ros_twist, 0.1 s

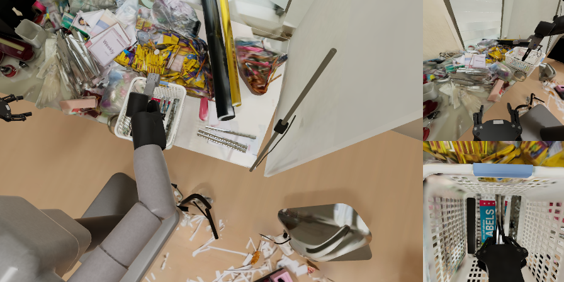R 517 27 36, 14 6 -99, 39 -92 0, 14. L 266 424 150, 75 -33 -57, -39 -92 1, 70. Camera 358 -348 1064, 19 13 -97, 55 -83 -1

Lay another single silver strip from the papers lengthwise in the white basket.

right_twist: {linear: {x: -0.002, y: -0.007, z: -0.028}, angular: {x: -0.07, y: 0.10, z: 0.00}}
right_gripper: {position: 0.000}
left_twist: {linear: {x: 0.000, y: 0.000, z: 0.000}, angular: {x: 0.00, y: 0.00, z: 0.00}}
left_gripper: {position: 0.070}
